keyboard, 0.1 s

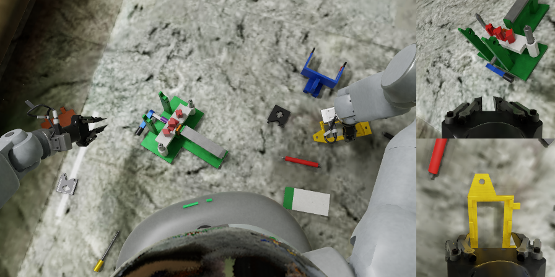R 455 1209 337, 25 97 5, -20 0 98, 76. L -316 1095 322, 45 76 47, 13 47 -87, 19. Camera 1261, 0 97 24, 100 0 0

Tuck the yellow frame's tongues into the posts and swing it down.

R> w1 x41 L> x1
